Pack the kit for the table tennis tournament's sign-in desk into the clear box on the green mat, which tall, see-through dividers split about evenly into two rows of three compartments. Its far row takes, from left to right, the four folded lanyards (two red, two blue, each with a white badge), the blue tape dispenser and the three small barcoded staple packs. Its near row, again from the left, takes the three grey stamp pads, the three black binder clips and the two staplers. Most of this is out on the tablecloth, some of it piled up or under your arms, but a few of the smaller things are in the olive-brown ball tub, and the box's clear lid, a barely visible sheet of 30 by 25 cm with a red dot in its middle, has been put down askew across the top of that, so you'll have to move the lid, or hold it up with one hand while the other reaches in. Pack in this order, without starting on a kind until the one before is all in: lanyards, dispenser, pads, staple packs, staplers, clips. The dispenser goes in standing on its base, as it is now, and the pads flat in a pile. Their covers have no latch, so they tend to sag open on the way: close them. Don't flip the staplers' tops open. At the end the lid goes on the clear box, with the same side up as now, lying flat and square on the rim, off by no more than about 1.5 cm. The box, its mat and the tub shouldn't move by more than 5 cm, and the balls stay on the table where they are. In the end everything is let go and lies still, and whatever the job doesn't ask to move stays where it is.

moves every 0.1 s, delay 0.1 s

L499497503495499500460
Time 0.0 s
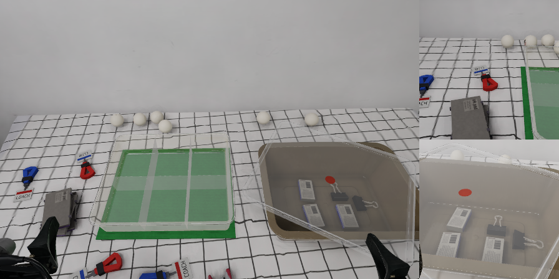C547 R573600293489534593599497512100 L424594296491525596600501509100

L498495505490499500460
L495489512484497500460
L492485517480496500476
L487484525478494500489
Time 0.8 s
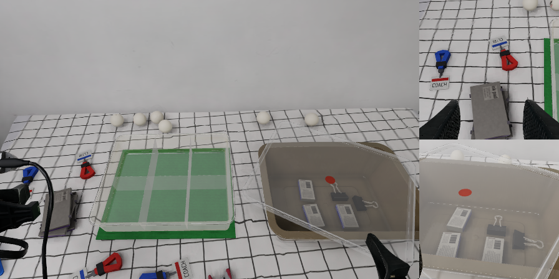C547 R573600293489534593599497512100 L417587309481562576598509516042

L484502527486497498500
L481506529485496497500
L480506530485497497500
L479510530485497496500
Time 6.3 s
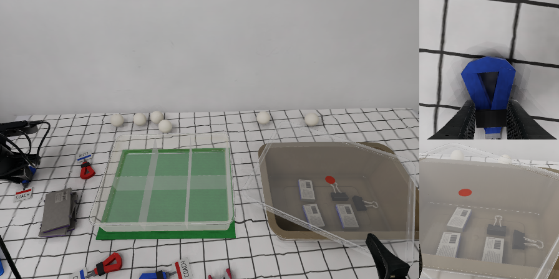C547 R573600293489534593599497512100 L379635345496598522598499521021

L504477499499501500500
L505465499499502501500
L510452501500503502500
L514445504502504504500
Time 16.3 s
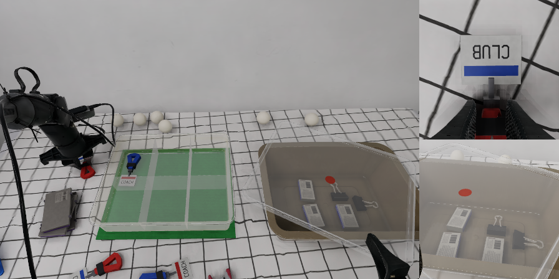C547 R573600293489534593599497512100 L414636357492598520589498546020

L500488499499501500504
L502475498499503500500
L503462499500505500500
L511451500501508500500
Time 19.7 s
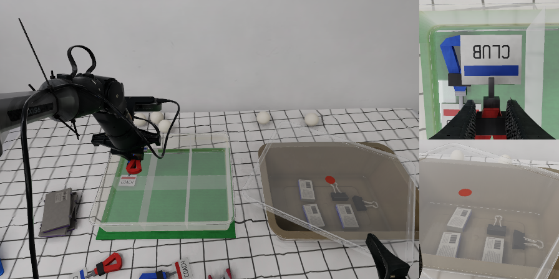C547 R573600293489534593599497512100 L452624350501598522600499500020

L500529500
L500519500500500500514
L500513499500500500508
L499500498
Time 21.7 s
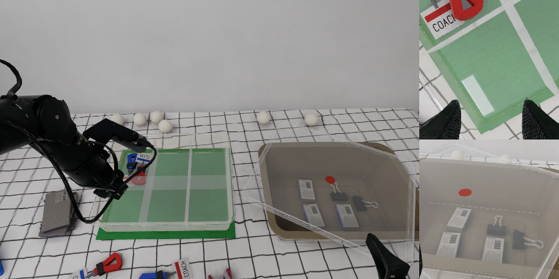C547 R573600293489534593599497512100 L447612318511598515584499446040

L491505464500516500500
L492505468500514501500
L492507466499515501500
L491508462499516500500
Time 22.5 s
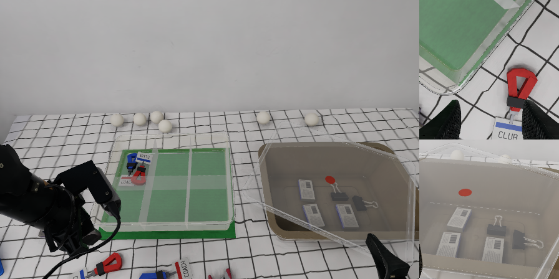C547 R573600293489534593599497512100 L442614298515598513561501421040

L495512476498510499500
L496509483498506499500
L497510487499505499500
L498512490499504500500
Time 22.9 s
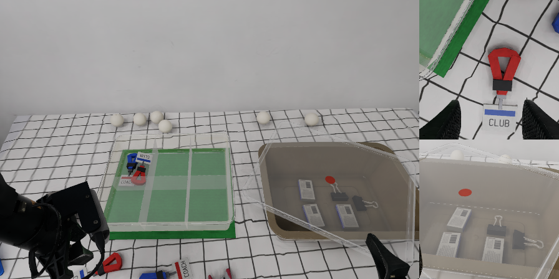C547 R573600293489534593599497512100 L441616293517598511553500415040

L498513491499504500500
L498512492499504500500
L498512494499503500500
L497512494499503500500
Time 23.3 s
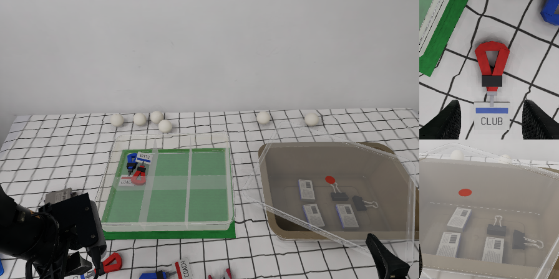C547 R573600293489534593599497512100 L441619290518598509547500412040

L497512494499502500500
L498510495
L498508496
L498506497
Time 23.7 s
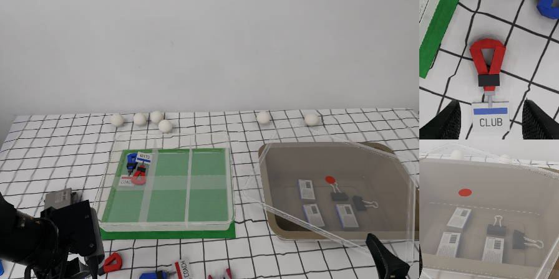C547 R573600293489534593599497512100 L441620290518598510545501411040

L498506497
L499506497
L499506497
L499505497
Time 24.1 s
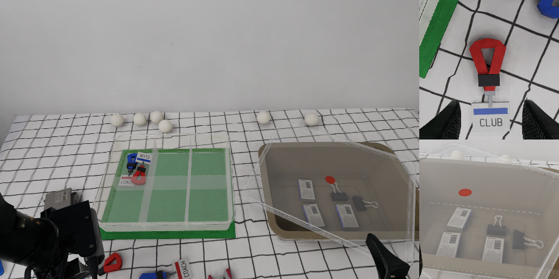C547 R573600293489534593599497512100 L440621289518598509545500411040

L499503498
hold
hold
hold
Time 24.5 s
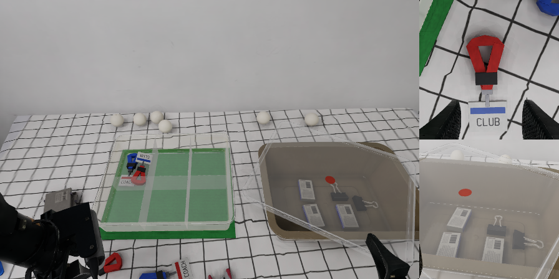C547 R573600293489534593599497512100 L440622289518598508546499411040

hold
L504507504
L507515508
L508523509501498499500
L507527508
L505526505
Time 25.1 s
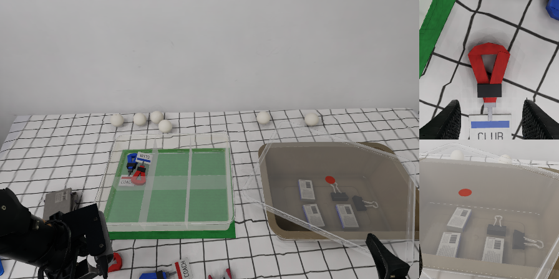C547 R573600293489534593599497512100 L442629291519598508548498412040

L503523504
L502517502
L501513501
L502507501500501500494
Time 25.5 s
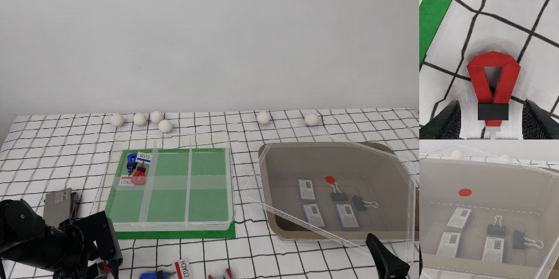C547 R573600293489534593599497512100 L442635292519598509549499413040

L502503500500501500494
L502500500500501500488
L502500500500501500488
L502500499500501500488
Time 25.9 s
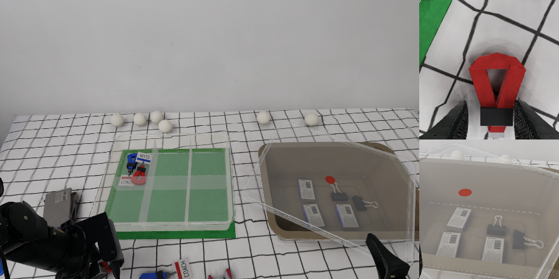C547 R573600293489534593599497512100 L442636292519598510549499413025

L502500499500501500488
L501499500500501500488
L501500500500501500488
L501500500500501500494
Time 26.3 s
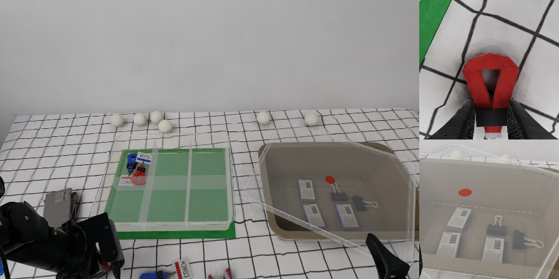C547 R573600293489534593599497512100 L442636292519598510548499412022

L500500500500501500494
L500492500500500500494
L500485500500500500504
L500471502500495500500
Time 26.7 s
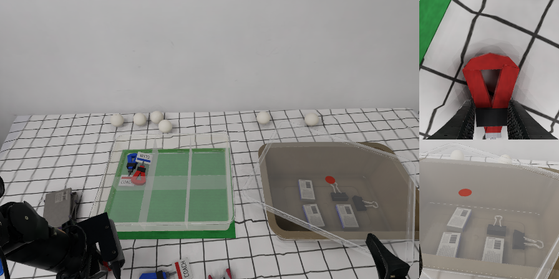C547 R573600293489534593599497512100 L443635292519598509549499413022

L500460505500491501500
L500453512500485501500
L500450518499482501500
L499465515499487501500
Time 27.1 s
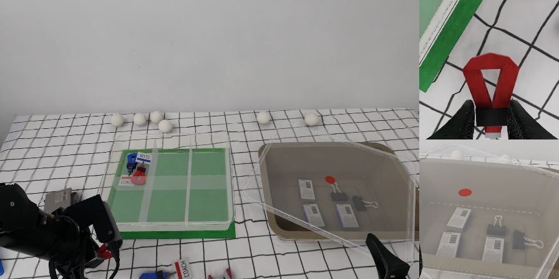C547 R573600293489534593599497512100 L443622295517598511560499420022

L498481508500493501500
L498493502
L498496501
L498495502
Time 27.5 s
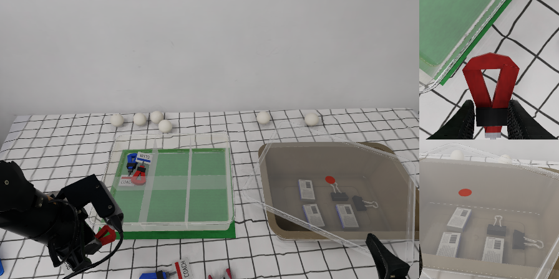C547 R573600293489534593599497512100 L443618297516598511565498424022

L498495503
L499496502
L499498502
hold
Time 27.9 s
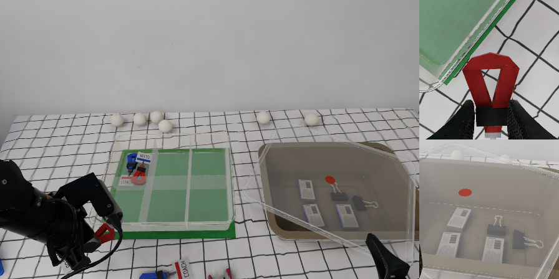C547 R573600293489534593599497512100 L443617297516598512565499424022

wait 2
L501496510499495499500
L502491521499490499500
L503492533499485498500
L503496539498482497500
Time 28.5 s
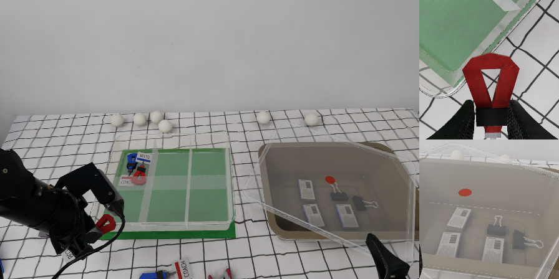C547 R573600293489534593599497512100 L444614303516598515571499429022

L503500531498486498500
L503501533498485497500
L504502536498484497500
L504502534498485497500
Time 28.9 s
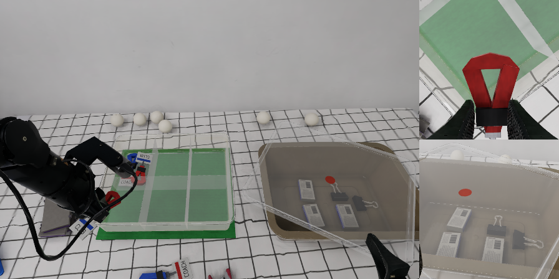C547 R573600293489534593599497512100 L445613315516598515582496443022

L504502536499484497500
L504502539499483497500
L504502536499485497500
L504503537499484497500
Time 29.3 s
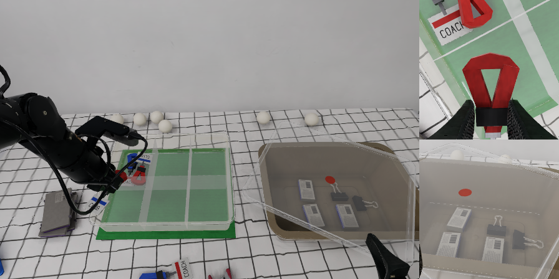C547 R573600293489534593599497512100 L446613327516597517591493459022

L504504539498484497500
L504505534498485497500
L504506535498485497500
L504507537498484496500
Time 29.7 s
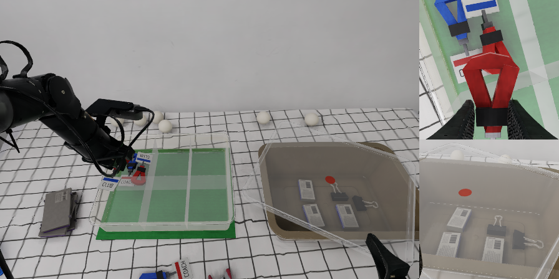C547 R573600293489534593599497512100 L447613339516597519596489475022

L504507533498485497500
L503516530498485497500
L503526529498485497500
L502535520499490497500
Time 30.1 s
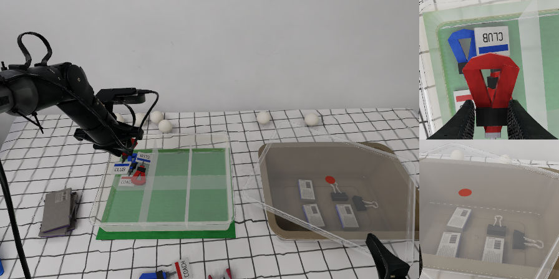C547 R573600293489534593599497512100 L448617350516597520599486492022

L502538513500495499500
L502531507
L502526503
L503517500500499499514
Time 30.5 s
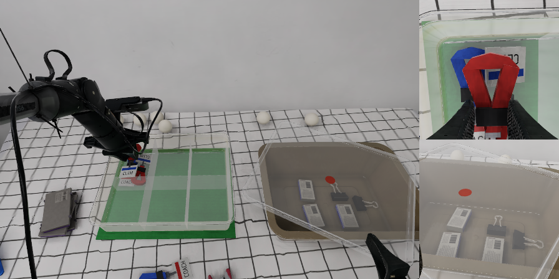C547 R573600293489534593599497512100 L448626353514597521599486497022

L503511500500500499508
L503498499
L503488499
L503472497500502499500
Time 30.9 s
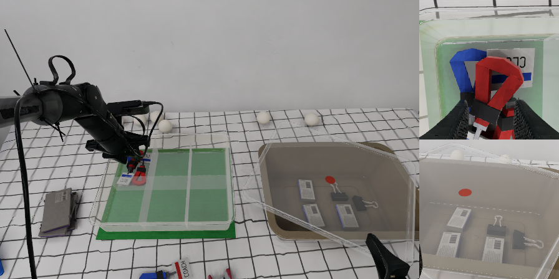C547 R573600293489534593599497512100 L448627353515597520599486497030

L504458496501503500500
L507463483501509501511
L510475470501515503511
L510489471501515503506
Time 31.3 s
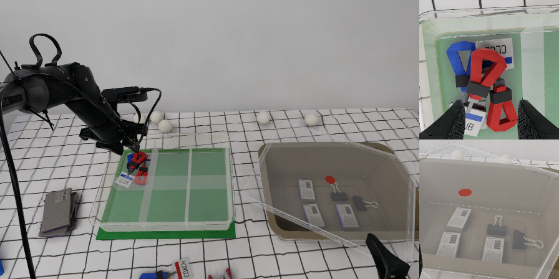C547 R573600293489534593599497512100 L450615349516597521599486490040

L511497467500517503500
L512500463500518503500
L511500469500515503500
L512500468501516502500
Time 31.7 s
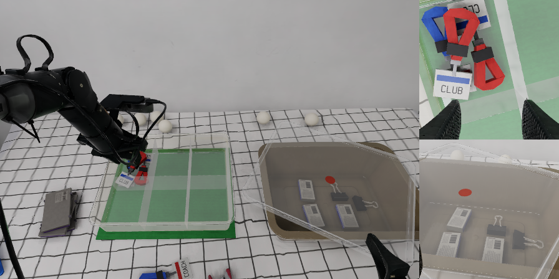C547 R573600293489534593599497512100 L453613338516597517595489472040

L513501465501518502500
L511502470501516502500
L513502469502516502500
L514502466502517502500
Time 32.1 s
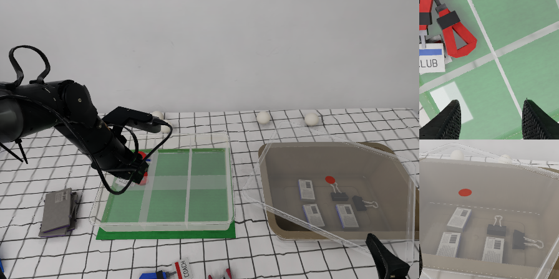C547 R573600293489534593599497512100 L456613327517598514589491456040

L512502471502515501500
L512502469502516501500
L512503466502518501500
L512503471502515501500
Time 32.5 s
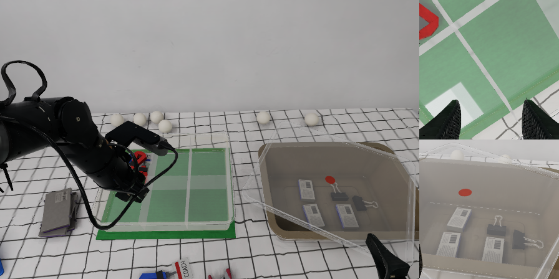C547 R573600293489534593599497512100 L460613316517598512580493440040

L512503469502516501500
L514503466502517501500
L511503470502515501500
L511505469502516501500
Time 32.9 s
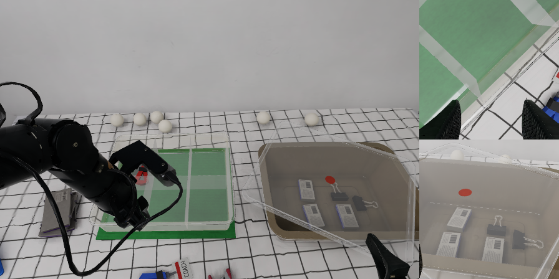C547 R573600293489534593599497512100 L464613305519598510568494427040

L512507466502518501500
L510507471502515501500
L509509473502514501500
L508510476502513501500
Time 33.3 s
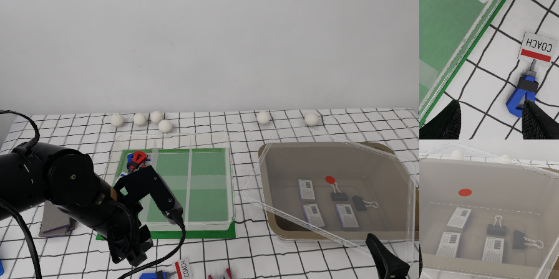C547 R573600293489534593599497512100 L467614295519598508555496417040

L508511477502513501500
L507510481502511500500
L504507488501507500500
L503508493501506500500
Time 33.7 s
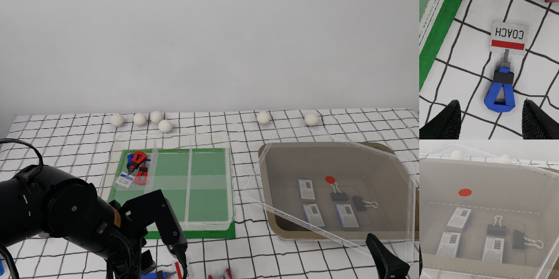C547 R573600293489534593599497512100 L469617289519598507545497411040

L503509494501506500500
L503511494501506500500
L502512494501505500500
L502512495501505500500
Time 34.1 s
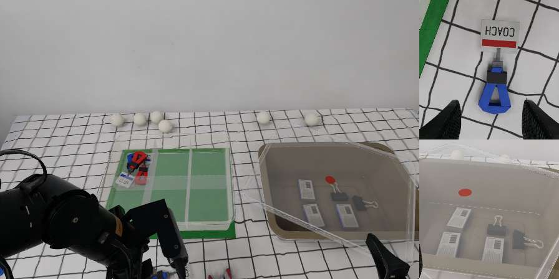C547 R573600293489534593599497512100 L469618288519598507540499408040

L502512495500505500500
L502512495500504500500
L502510495
L502507496
